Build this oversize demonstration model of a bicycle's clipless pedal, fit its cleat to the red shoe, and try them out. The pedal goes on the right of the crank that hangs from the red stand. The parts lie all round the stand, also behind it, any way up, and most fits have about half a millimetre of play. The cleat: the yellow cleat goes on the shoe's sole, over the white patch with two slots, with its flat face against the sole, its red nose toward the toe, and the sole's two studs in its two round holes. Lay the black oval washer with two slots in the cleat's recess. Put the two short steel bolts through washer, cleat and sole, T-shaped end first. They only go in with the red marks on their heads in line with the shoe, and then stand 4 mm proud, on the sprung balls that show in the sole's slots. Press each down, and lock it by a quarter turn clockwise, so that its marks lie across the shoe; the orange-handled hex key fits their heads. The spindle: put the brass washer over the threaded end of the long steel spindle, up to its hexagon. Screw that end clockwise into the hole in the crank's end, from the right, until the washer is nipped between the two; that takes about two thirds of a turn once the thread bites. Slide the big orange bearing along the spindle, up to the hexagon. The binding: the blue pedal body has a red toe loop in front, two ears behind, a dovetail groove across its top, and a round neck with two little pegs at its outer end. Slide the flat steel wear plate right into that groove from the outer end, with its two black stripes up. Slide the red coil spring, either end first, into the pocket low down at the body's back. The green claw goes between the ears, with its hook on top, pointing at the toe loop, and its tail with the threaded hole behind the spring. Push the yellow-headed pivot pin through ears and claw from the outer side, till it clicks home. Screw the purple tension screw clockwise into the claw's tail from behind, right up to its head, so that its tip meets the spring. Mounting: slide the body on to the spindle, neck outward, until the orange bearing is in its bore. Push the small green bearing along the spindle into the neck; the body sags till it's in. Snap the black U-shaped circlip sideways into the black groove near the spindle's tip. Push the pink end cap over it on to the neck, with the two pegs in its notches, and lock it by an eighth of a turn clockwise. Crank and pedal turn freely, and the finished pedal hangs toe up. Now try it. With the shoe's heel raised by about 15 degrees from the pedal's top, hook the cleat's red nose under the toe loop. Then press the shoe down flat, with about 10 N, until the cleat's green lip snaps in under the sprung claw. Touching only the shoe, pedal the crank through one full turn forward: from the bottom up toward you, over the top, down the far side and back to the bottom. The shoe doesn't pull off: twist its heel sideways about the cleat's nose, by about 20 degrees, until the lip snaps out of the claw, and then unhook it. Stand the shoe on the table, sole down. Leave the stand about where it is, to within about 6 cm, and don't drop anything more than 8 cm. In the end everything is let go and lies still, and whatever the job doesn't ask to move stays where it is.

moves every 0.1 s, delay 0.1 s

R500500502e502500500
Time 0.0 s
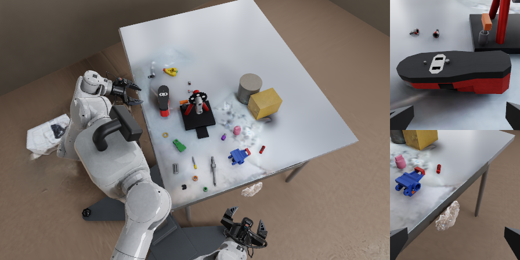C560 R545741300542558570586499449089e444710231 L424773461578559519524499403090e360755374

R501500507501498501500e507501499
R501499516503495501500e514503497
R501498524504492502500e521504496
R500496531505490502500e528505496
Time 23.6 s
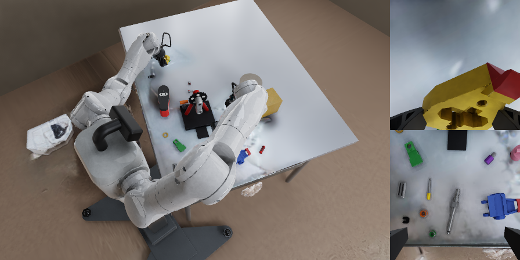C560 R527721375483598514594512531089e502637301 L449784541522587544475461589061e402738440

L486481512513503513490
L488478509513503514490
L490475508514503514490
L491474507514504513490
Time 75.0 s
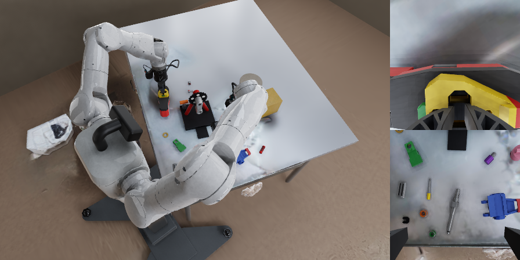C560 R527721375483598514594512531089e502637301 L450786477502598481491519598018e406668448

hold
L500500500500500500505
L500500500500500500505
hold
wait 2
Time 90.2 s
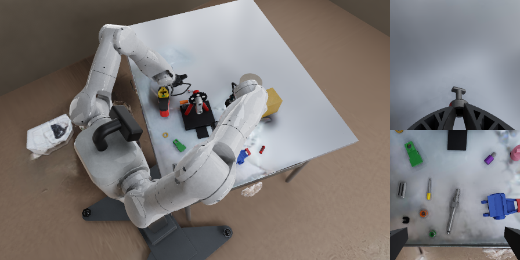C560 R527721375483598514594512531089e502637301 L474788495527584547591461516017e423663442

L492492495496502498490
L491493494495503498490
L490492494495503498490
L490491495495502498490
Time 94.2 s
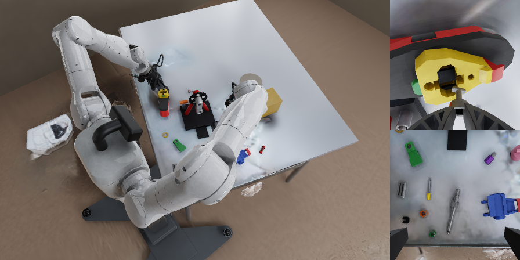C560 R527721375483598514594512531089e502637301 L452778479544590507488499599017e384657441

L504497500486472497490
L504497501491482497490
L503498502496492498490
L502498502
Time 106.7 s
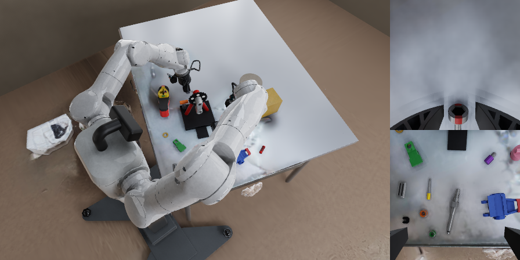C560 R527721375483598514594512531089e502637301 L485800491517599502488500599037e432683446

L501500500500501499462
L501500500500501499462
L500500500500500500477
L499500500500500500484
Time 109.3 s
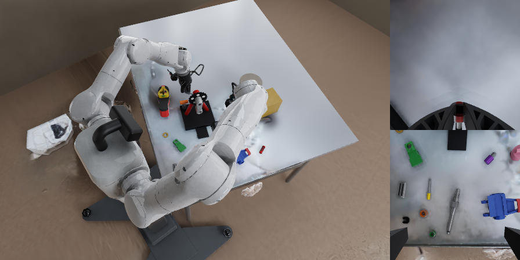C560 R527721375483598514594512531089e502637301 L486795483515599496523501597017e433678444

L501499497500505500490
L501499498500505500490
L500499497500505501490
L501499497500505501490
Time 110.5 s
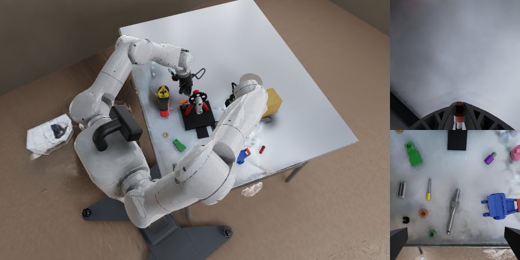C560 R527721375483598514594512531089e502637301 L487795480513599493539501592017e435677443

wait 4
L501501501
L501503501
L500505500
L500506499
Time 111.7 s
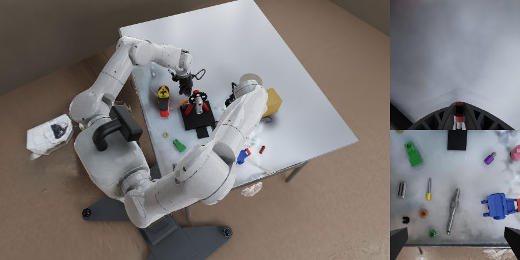C560 R527721375483598514594512531089e502637301 L487797480513599494539500592017e436678443

L501505499
L501505499499501500490
L501505498
L501504498
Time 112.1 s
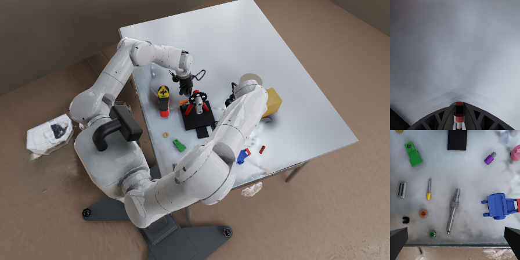C560 R527721375483598514594512531089e502637301 L487798480513599493540501592017e436680443

L500504498
L501504499
L501504499
L500503498
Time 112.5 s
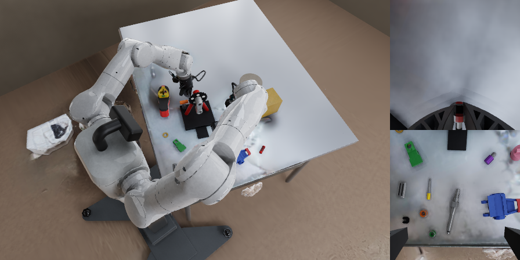C560 R527721375483598514594512531089e502637301 L487799480513599493540501592017e436681443

L500501498
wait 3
L501501499499500500514
L501501499499500500514
L500501500500499500511
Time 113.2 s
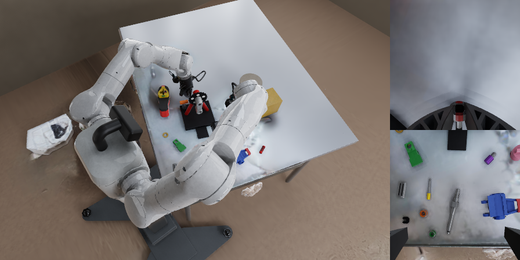C560 R527721375483598514594512531089e502637301 L487800480513599493540501591023e436681443

hold
hold
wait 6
L499495500
L499489501
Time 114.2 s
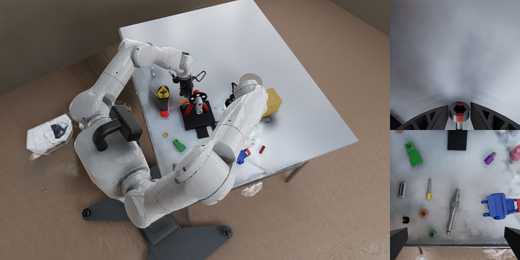C560 R527721375483598514594512531089e502637301 L487800480513599493540502592029e436681443

L498482502500499498500
L496478503500497496500
L497479504499493493500
L499482503498490490500
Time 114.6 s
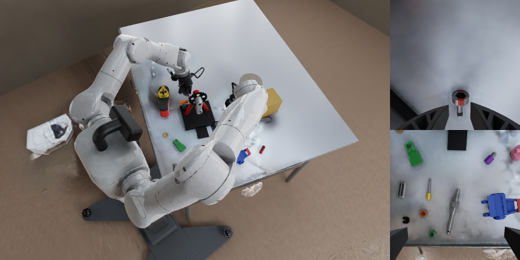C560 R527721375483598514594512531089e502637301 L487793480517598493536500593029e432675444

L498486502497488488500
L498488502497487487500
L498489501497487487509
L498489501496487487509
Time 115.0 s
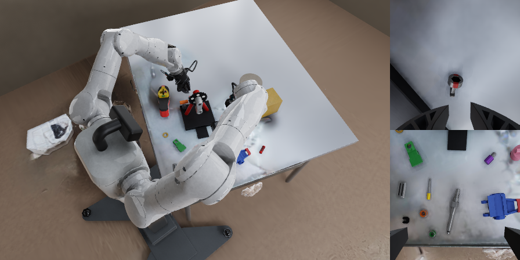C560 R527721375483598514594512531089e502637301 L487788481535593494520499598031e421670446

L498489501496486488505
L498490502497485489500
L498491501497485490500
L498492501496485491500
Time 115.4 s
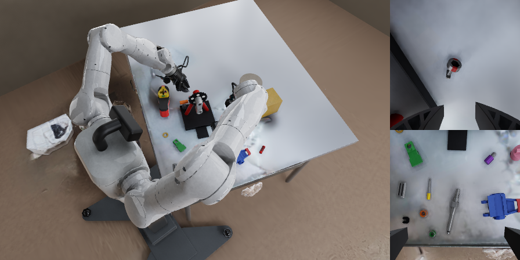C560 R527721375483598514594512531089e502637301 L486783481551586499499502600037e408669449

L498492501495484491500
L498493501495484492500
L498493500496484492500
L499493501496484492500e474507501
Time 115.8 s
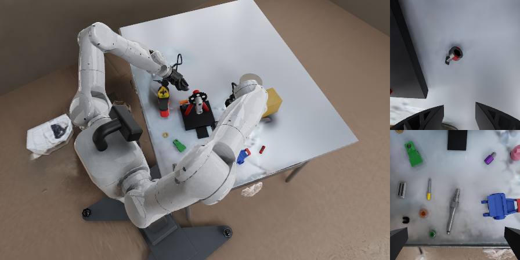C560 R527721375483598514594512531089e502637301 L486780482561579508476509597037e399670449

L498494500495484493500
L499493500495483493500
L500495500494483494500
L500497500493484495500
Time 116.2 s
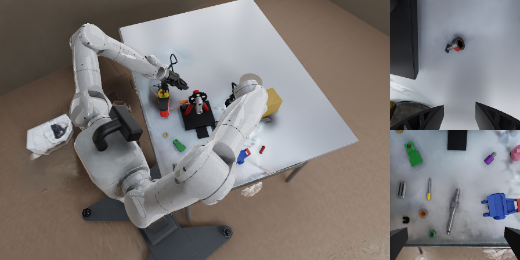C560 R527721375483598514594512531089e502637301 L485778483565574518454519587037e390672450

L500498500494484496500
L499499500494483497500
L499500500493484497500
L499501500493484496500
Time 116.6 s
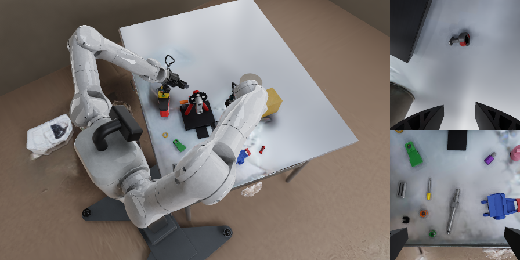C560 R527721375483598514594512531089e502637301 L485777483563573528435529570037e387675450

L499502500493483497500
L498502499492484498500
L499501499491485498500
L498501500491484498500
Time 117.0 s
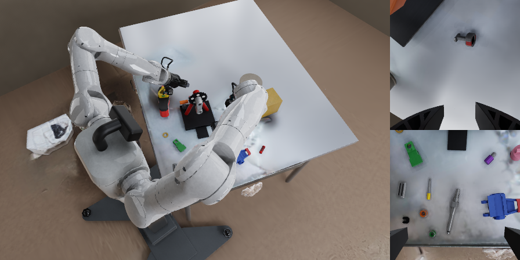C560 R527721375483598514594512531089e502637301 L484777484558574534422539549037e386677450

L498501500491485499500
L498502499490486500500
L499501501490485500500
L499501502490485499500
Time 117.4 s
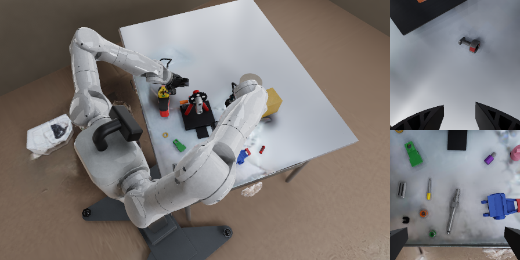C560 R527721375483598514594512531089e502637301 L483778483551578536414545523037e386678450

L499501501490485499500
L498502502490485500500
L499501502489486500500
L499501502489486500500
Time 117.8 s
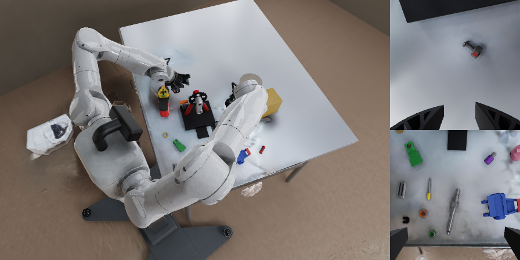C560 R527721375483598514594512531089e502637301 L483778483544583533412548496037e388679451

L498501502488487500500
L498502501487487500500
L498501502487487499500
L499501502487488499500
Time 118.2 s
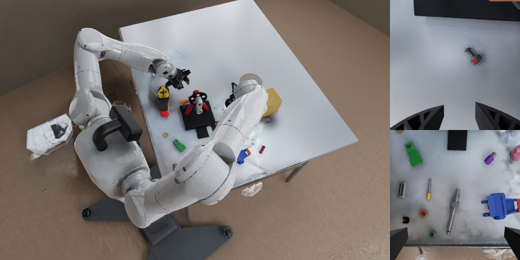C560 R527721375483598514594512531089e502637301 L482778483539589525416545470037e389679451

L498502502487488500500
L498502502487487500500
L498503502486488499500
L498504502486489499500
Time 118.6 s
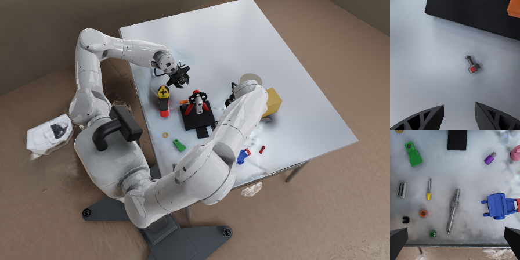C560 R527721375483598514594512531089e502637301 L482778483536592513424538447037e391681452

L497507502486490498500
L498509502485490497500
L496511503485490497500
L496511502485490497500
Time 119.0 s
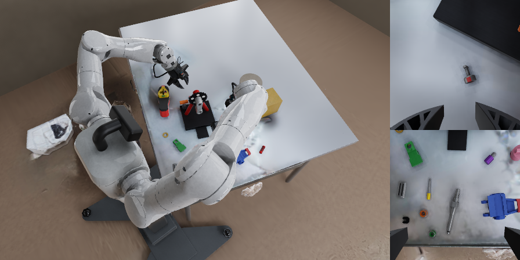C560 R527721375483598514594512531089e502637301 L482780483540592498434527429037e392684453

L497511501485490498500
L497511502485491498500
L497512502485492496500
L496514502485492495500
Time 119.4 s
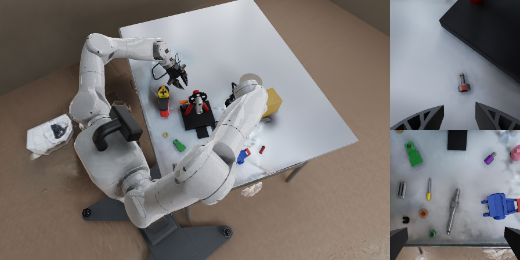C560 R527721375483598514594512531089e502637301 L482782483546587483446513417037e394688453

L495512501491495498500
L496511501493497498500
L499509500492497496500
L496512501492496497500
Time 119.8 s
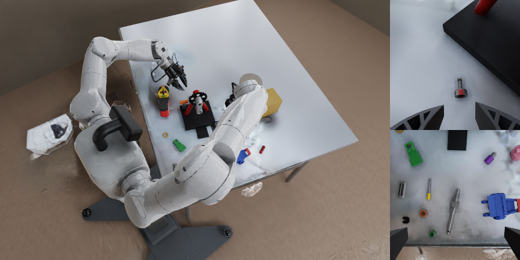C560 R527721375483598514594512531089e502637301 L481785484553580474452503412037e396692454

L497510500494497498500
L498509500494497498500
L498508500494497497500
L497509500494498498500
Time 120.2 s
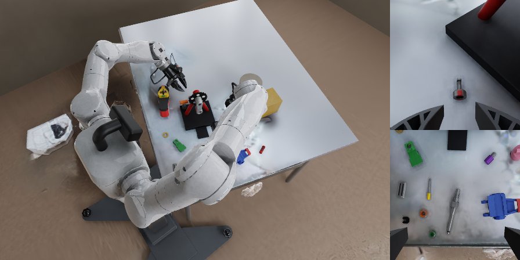C560 R527721375483598514594512531089e502637301 L481788484559575469456497410037e397697454

L497508500494498498500
L499508500495498498500
L498508500497498499500
L498507500497499499500
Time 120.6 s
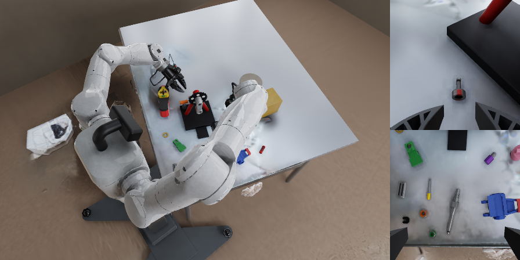C560 R527721375483598514594512531089e502637301 L481790484562570465459492409037e399701454

L498505500496499498500
L498507500496498499500
L498507500496498499500
L499506499496498498500
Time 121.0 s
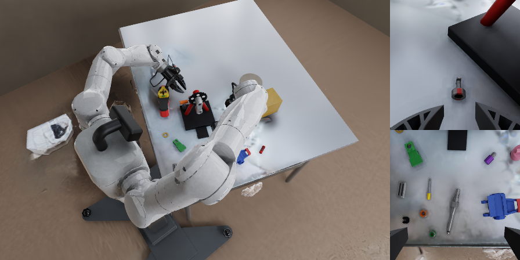C560 R527721375483598514594512531089e502637301 L480791484565566463460488409037e401704454

L498507500496498498500
L498507499496499499500
L498507500496499499500
L499506499496498498500
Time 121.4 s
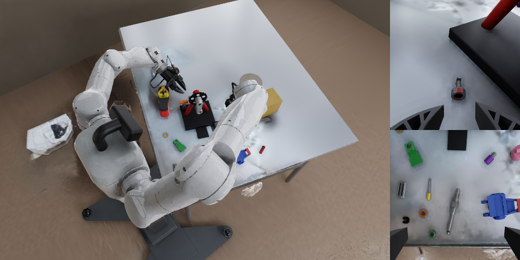C560 R527721375483598514594512531089e502637301 L480792484568561460462484409037e402708453

L498507500497498499500
L498505499
L499503499
hold
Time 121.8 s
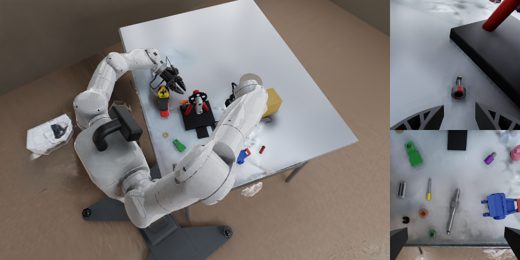C560 R527721375483598514594512531089e502637301 L480793484570559459463481409037e404711452

hold
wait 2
L502504499
L505506497
L505504497
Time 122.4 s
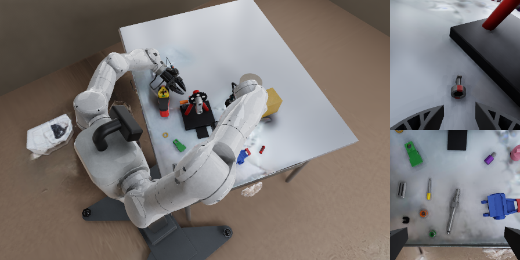C560 R527721375483598514594512531089e502637301 L480794484570559460463481409037e404711452

L504503497499500499500
L505504498
L505506496
L505505496
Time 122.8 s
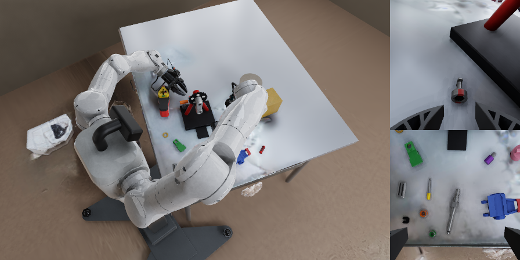C560 R527721375483598514594512531089e502637301 L482796483571558459463481409037e406713452

L504504497
L504503498500500499500
L504503498
L502503499
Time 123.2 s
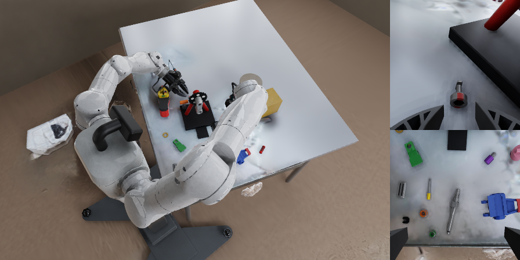C560 R527721375483598514594512531089e502637301 L484797482571557459463481409037e407714452

L502502499
L502502498
L503502498
L503503498
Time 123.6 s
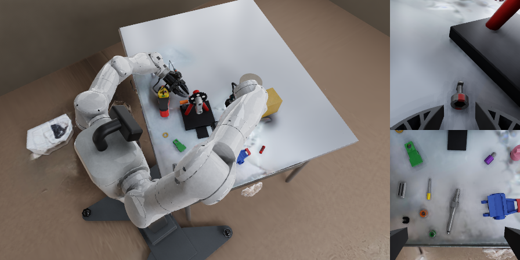C560 R527721375483598514594512531089e502637301 L485798481571557459463481409037e407715451

L503503498
L503503498
L503502498
L503502498
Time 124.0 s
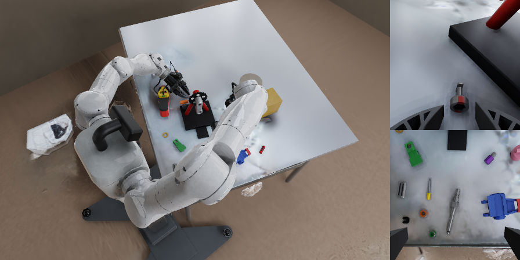C560 R527721375483598514594512531089e502637301 L486799481571557459463481409037e408715451

L503502498
L503503497
L503502498
L502501499
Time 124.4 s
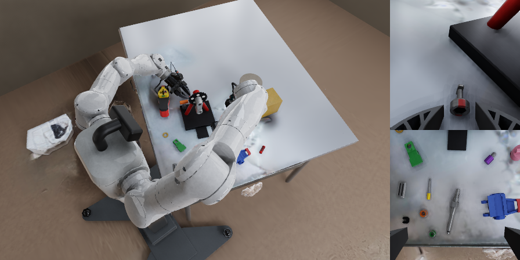C560 R527721375483598514594512531089e502637301 L487800480571557459463481409037e409716451

hold
L500501499499500499462
L500501499499500499462
L500501499500500500477
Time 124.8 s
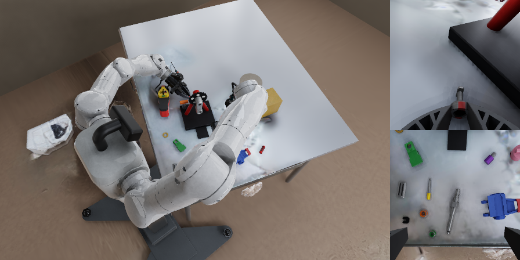C560 R527721375483598514594512531089e502637301 L487800480572557459463481409020e409717451

L500501499500500500484
L499501500500500501484
L499501500500500501484
hold
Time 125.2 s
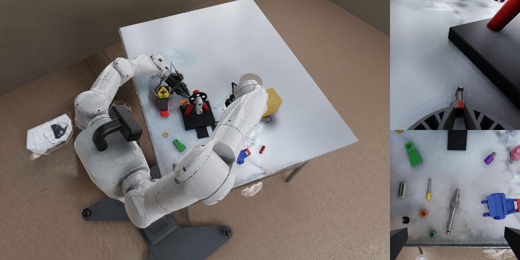C560 R527721375483598514594512531089e502637301 L487800480572556459463481409016e409716451

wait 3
L499496500
L499491500
L497478501503502501490
L495468501505504502490
L493457502509507504490
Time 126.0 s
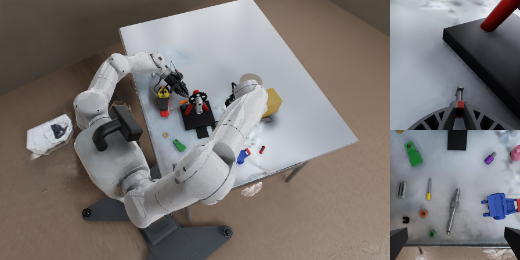C560 R527721375483598514594512531089e502637301 L485796479568560458461482410016e405710452

L490453502511509506490
L490451502512510506490
L489455503513510506490
L489466501513510506490
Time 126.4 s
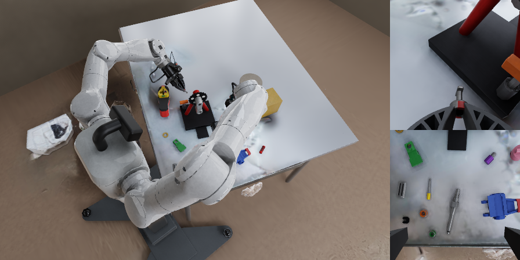C560 R527721375483598514594512531089e502637301 L479780479555574460451490414016e396695454

L488475501513511507490
L488483500512510507490
L490487500511509506490
L493491499507507504490
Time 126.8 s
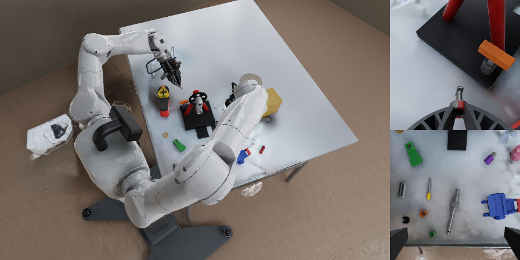C560 R527721375483598514594512531089e502637301 L473773479540586468439499421016e391687453

L492493499508507505490
L488496499510509507490
L493495498507507504490
L493496499508506504490
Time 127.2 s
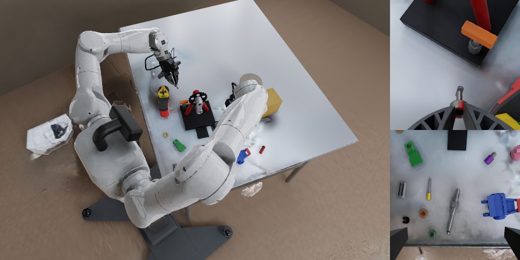C560 R527721375483598514594512531089e502637301 L469771479529593475430503428016e389683452

L488499500510508507490
L493497499507507504490
L492498499507507505490
L488500499510508507490
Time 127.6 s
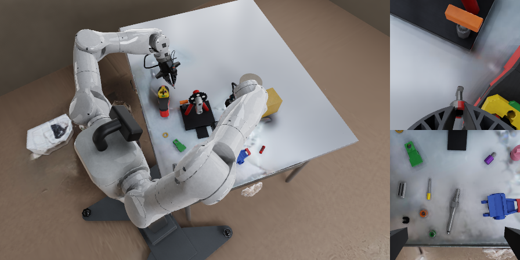C560 R527721375483598514594512531089e502637301 L464771479519597484423505436016e388681451

L492499498507506505490
L493499498507507505490
L488501500510508507490
L492500497507507505490
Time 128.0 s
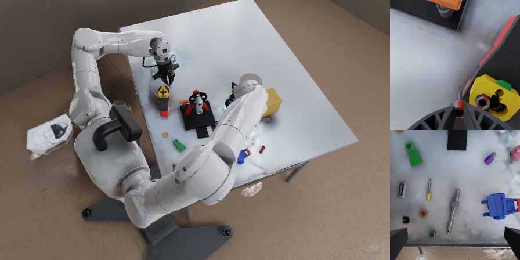C560 R527721375483598514594512531089e502637301 L459772479508600496417505445016e387679451

L493500498506506504490
L491502499507507505490
L492502498507507505490
L495501499505504503490
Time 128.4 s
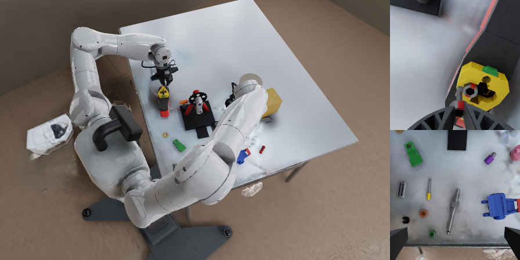C560 R527721375483598514594512531089e502637301 L456773479501600506411503454016e386677450

L496501499504504503490
L495502499504504504490
L494502499505504504490
L494502499505504503490
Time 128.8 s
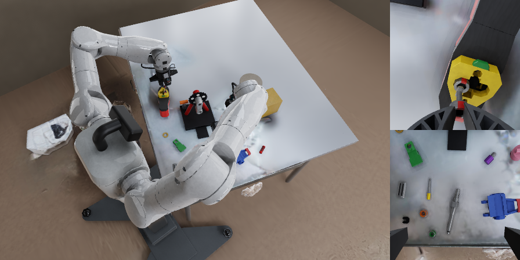C560 R527721375483598514594512531089e502637301 L453774479496599513409502459016e386676450

L496502499504504502490
L498501499502503502490
L497501499502502502490
L497501500503502502490
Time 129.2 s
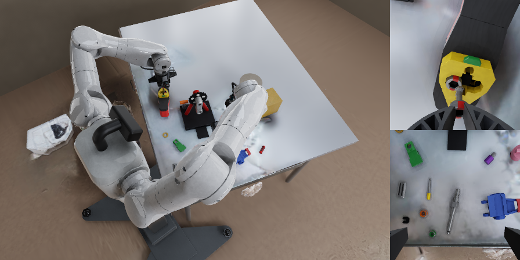C560 R527721375483598514594512531089e502637301 L451775478493598518407500464016e386676450

L497502499503502502490
L497501499502503502490
L497501499502503502490
L498501500502502502490
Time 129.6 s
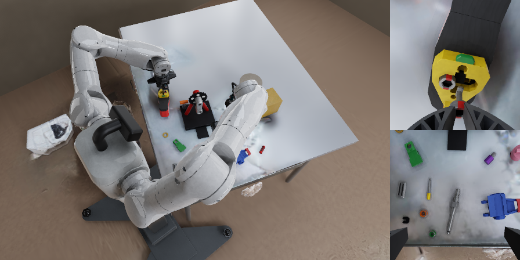C560 R527721375483598514594512531089e502637301 L450776478491597522406499467016e387675450

L498501500502502502490
L497501500503502502490
L497502499502502501490
L498501499502502501490
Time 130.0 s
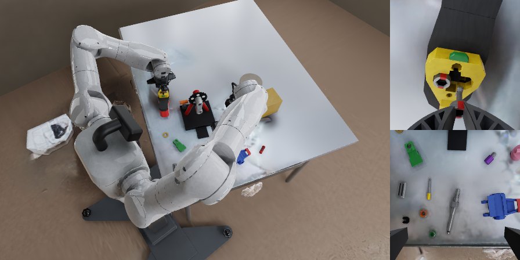C560 R527721375483598514594512531089e502637301 L448776478489596526405498470016e387675450

L497501499502502502490
L497501499502502502490
L498501500502502502490
hold
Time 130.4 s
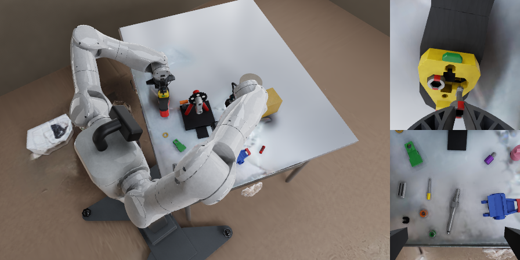C560 R527721375483598514594512531089e502637301 L447777478488595529404496472016e388674450

hold
hold
hold
L500502499
L500503499
